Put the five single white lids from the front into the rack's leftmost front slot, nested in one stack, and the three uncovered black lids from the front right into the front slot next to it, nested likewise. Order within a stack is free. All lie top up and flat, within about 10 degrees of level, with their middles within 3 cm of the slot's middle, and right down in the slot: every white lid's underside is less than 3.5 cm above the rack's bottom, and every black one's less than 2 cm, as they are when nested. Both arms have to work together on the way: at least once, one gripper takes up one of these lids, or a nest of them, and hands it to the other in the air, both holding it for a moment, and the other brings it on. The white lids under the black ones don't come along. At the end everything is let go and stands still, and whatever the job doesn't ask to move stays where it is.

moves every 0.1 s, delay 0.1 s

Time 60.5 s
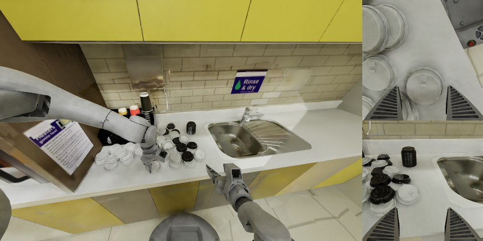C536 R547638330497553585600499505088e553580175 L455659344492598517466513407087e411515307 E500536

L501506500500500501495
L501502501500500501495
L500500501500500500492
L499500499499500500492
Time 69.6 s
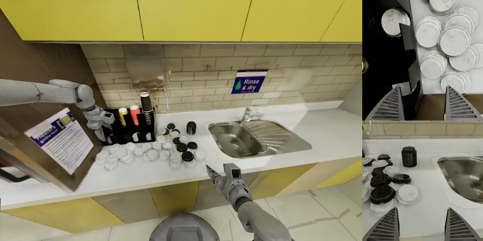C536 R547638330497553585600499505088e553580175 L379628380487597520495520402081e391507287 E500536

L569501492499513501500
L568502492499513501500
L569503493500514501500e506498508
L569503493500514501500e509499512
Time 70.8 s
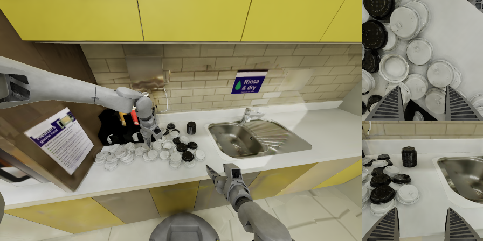C536 R547638330497553585600499505088e553580175 L461638368501598520425514436081e408505303 E500536

L531532488498513501500
L518525494499505500500
L507513499
L501505500
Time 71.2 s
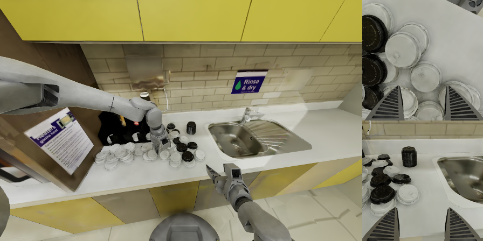C536 R547638330497553585600499505088e553580175 L470648364503598518417512445081e414510308 E500536

L499501502
L499501502
L499501502
hold
hold
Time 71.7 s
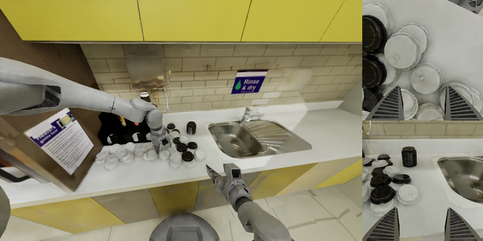C536 R547638330497553585600499505088e553580175 L470648365503598518417513445081e414511309 E500536

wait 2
L500508500
L499516499
L499519497
L498518497
L499517498
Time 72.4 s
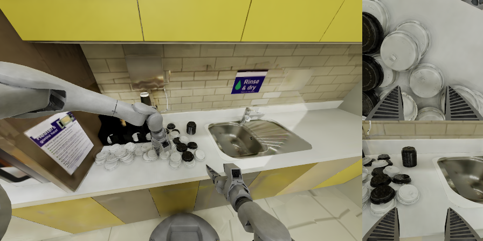C536 R547638330497553585600499505088e553580175 L470654365503598519417513445081e415514310 E500536

L499516498
L499515497
L499514498
L498509498499500501495
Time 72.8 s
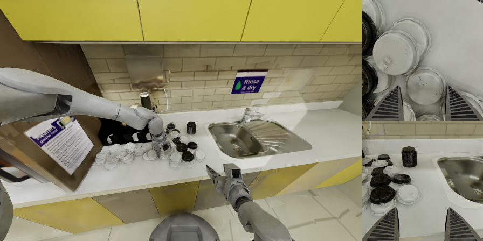C536 R547638330497553585600499505088e553580175 L470659365503598519417513445081e416517311 E500536

L498504498499500501495
L499501497499500501492
L499501497499500500492
L499501497500500500492
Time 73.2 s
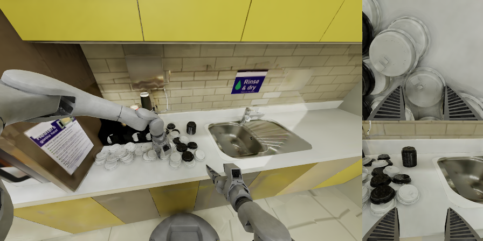C536 R547638330497553585600499505088e553580175 L470660365502598518417512445071e417518312 E500536

L500501498500500500492
L500501499500500500492
L500500499500500500492
L500500499500500500495
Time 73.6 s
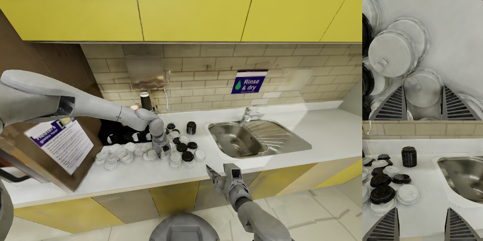C536 R547638330497553585600499505088e553580175 L470660365503598518417512445068e417517311 E500536

L499496498500500500495
L497491497500500500506
L497485498
L498482499
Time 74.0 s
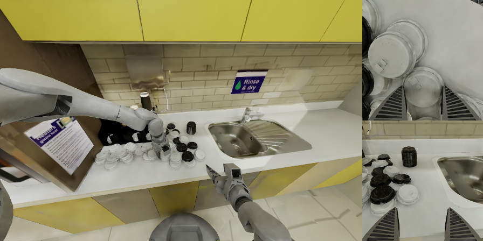C536 R547638330497553585600499505088e553580175 L469658364503598518417512445068e415516310 E500536

L498479499
L498475499
L496469501500498500500
L494463503501496500500
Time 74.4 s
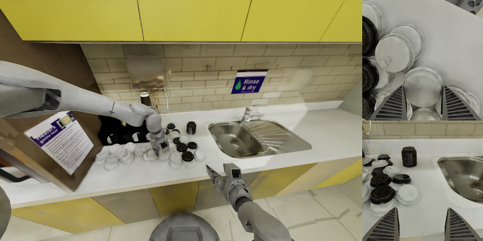C536 R547638330497553585600499505088e553580175 L468649362502598517418511444068e412511307 E500536

L476462513502486499500
L457463522503475498500
L443468526504471499500e471496476
L438472524504472499500
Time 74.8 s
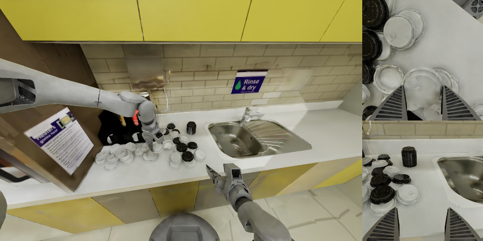C536 R547638330497553585600499505088e553580175 L453636368498598520437514424068e404506300 E500536

L433481518502475499500
L431484517502478499500
L429488514502481499500
L428490511502483499500
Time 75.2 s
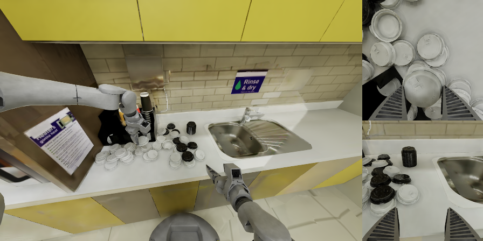C536 R547638330497553585600499505088e553580175 L426630374492598521463516408068e395507291 E500536

L428492509502485499500
L428493509502486499500
L428494508502486500500
L428495508501487500500
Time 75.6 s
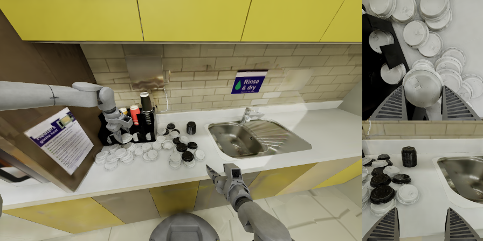C536 R547638330497553585600499505088e553580175 L397628378489597521483519403068e389508285 E500536

L429495507501487500500
L430496507501487499500
L440497515503490499500
L449498524504492500500
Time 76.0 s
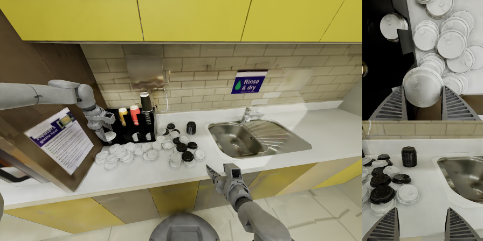C536 R547638330496553585600499505088e553580175 L368626382486597521501521402068e390511286 E500536

L469500539506496500500
L483502550508500501500
L494504539506502501500
L499504525504501500500
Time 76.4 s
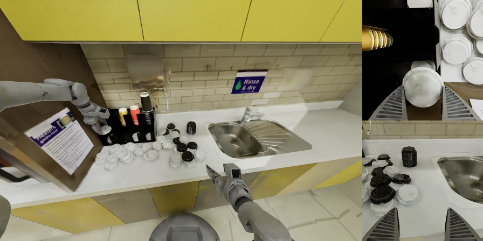C536 R547638330497553585600499505088e553580175 L358626398484594530504530405068e396514295 E500536

L501502513
L502501505
L503500502
L503499502
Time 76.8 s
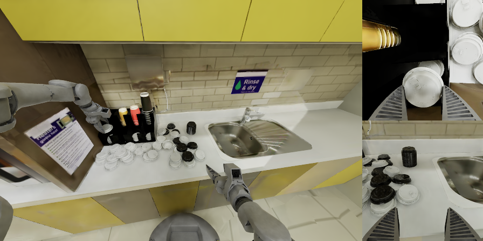C536 R547638330497553585600499505088e553580175 L358627401484594531504532405068e399516299 E500536

L503499502
L502499501
hold
hold
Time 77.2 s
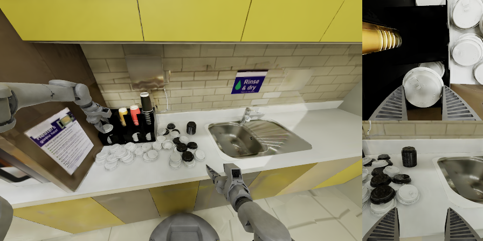C536 R547638330497553585600499505088e553580175 L359627401485594531504532405068e399516299 E500536

hold
L499507500
L499514500502500500500
L499530498504500501500
L496542495505499501500
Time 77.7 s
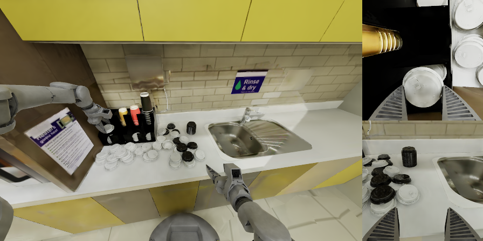C536 R547638330497553585600499505088e553580175 L360631403485592536503537407068e398518298 E500536

L494540492503499501500
L494532492501499501500
L496524495
L497521497
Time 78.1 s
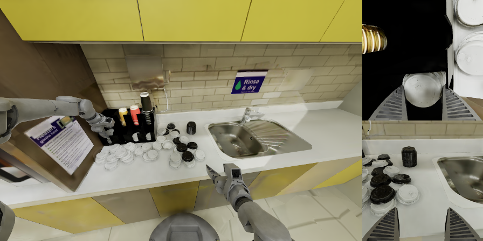C536 R547638330497553585600499505088e553580175 L358644402484591539504540408068e396524297 E500536

L498517499
L500515500e502511503
L500509500e500507500
L498509494
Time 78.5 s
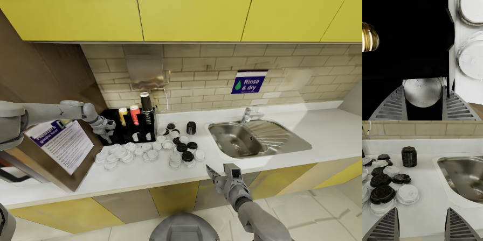C536 R547638330497553585600499505088e553580175 L358648402484591539504540409068e398527299 E500536

L499504496
L499501498
L499501499
L499501499
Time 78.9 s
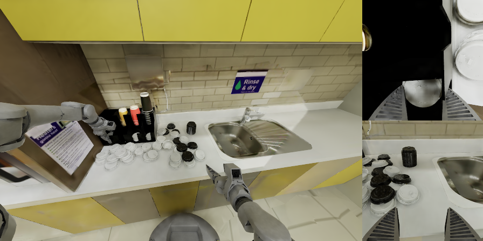C536 R547638330497553585600499505088e553580175 L358649402484591539504540408068e398528299 E500536

hold
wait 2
L500501502501501500500
L500502504
L499501504
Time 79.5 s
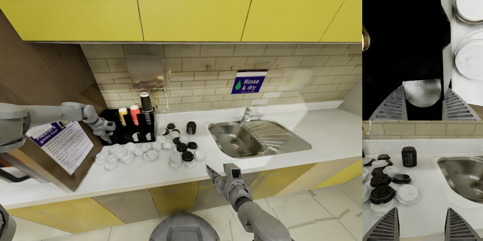C536 R547638330497553585600499505088e553580175 L358650402484591539503540408068e398529299 E500536

L500500504
L501499503500500500514
L501499502500499500508
L501495501
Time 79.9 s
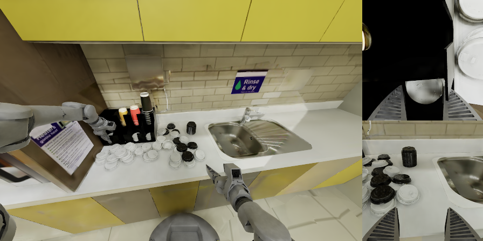C536 R547638330497553585600499505088e553580175 L358650403484591539503540408076e399529300 E500536

L500490500
L498480500
L496473498
L497462498497500500500
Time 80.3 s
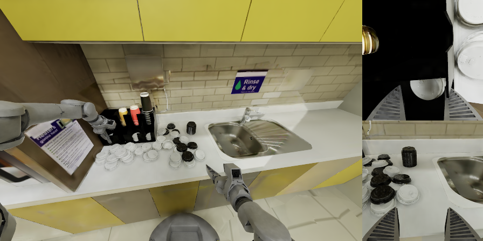C536 R547638330497553585600499505088e553580175 L359644402484591539503540408076e398525298 E500536

L498454497494500500500
L501460501496501500500
L502470504498501499500
L500485503
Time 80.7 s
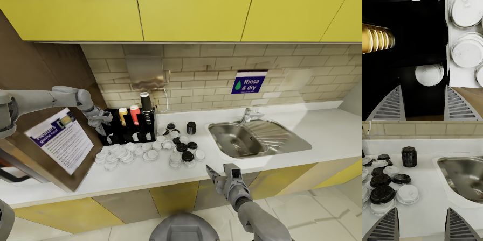C536 R547638330497553585600499505088e553580175 L358630400485594532502532405076e398519298 E500536

L501493504
L501498502
L501498501
L501498501
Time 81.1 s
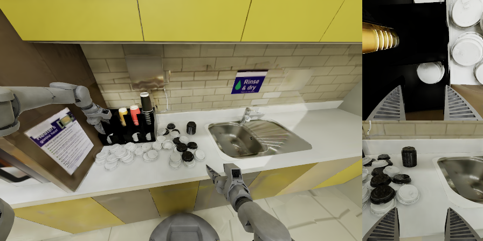C536 R547638330497553585600499505088e553580175 L359629401485594532502533405076e397518297 E500536

L501499501
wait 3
L502498492498499500500
L504498484497499500500
L508496466494499500500
L512495450492498500500
L528494457493499500510
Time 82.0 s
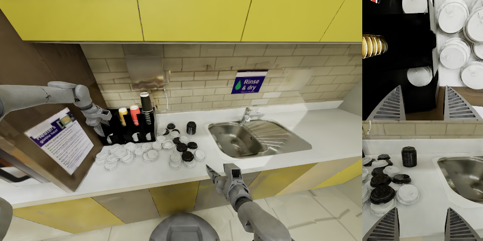C536 R547638330497553585600499505088e553580175 L364628388486596523503524403076e393514291 E500536

L542495469495501500510
L556498482498504501506
L564501489499505501500
L568503491499505501500
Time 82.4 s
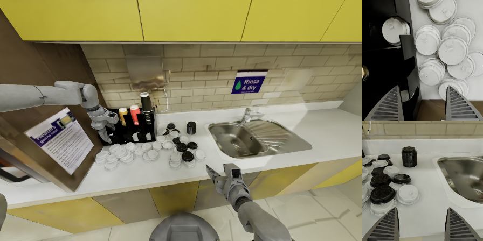C536 R547638330497553585600499505088e553580175 L386627380486597520499520402084e389511285 E500536

L568504492498505501500
L569505491498505500500
L570504492499506500500
L570505491499506501500
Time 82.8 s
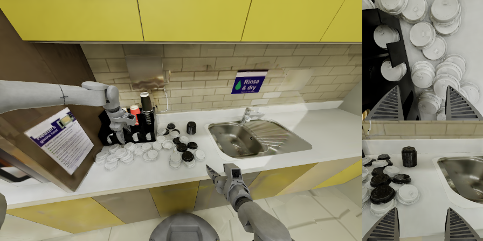C536 R547638330497553585600499505088e553580175 L414628377488597519492518402084e394509291 E500536

L570506490499506501500
L570508489498506501500
L570508488498507501500
L570509488498507501500
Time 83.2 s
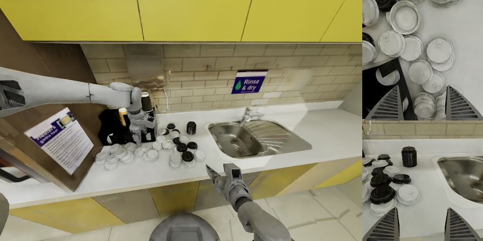C536 R547638330497553585600499505088e553580175 L442629373489598519483517403084e404508301 E500536

L570510487498507501500
L570510486499507501500
L569510485499507501500
L569511485498507501500
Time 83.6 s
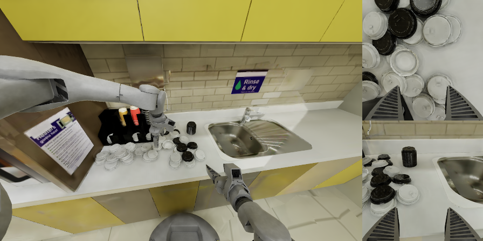C536 R547638330497553585600499505088e553580175 L471632368490598518474515405084e421510311 E500536

L569511485498507501500
L570512484498506501500
L570512483498506501500
L558519486499505500500
